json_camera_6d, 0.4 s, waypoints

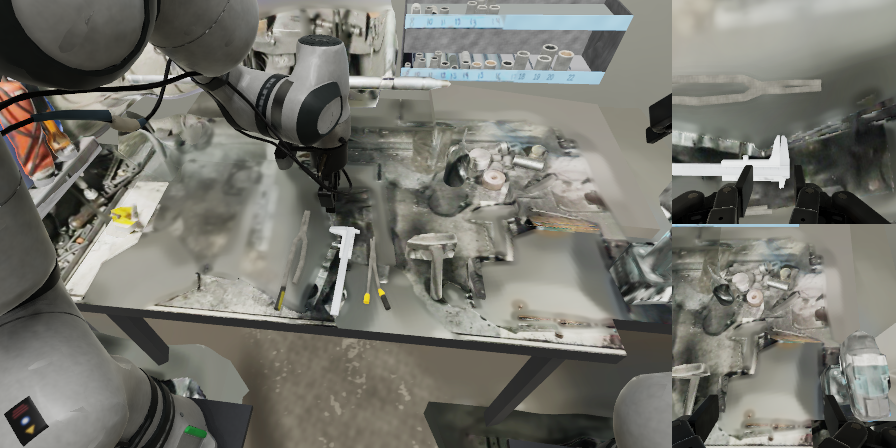R 448 -109 487, 9 22 97, 99 7 -11, 89. L -8 -49 846, 4 67 74, 16 -74 65, 38. Camera 704, -4 -66 -75
{"right": {"position": [0.448, -0.109, 0.487], "rotation": [0.097, -0.973, 0.209, 0.991, 0.074, -0.113], "gripper": 0.089}, "left": {"position": [-0.008, -0.049, 0.846], "rotation": [-0.986, -0.094, 0.138, 0.162, -0.740, 0.653], "gripper": 0.038}}

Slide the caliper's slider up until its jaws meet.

{"right": {"position": [0.448, -0.109, 0.487], "rotation": [0.097, -0.973, 0.209, 0.991, 0.074, -0.113], "gripper": 0.089}, "left": {"position": [-0.008, -0.050, 0.845], "rotation": [-0.986, -0.092, 0.137, 0.160, -0.741, 0.653], "gripper": 0.038}}
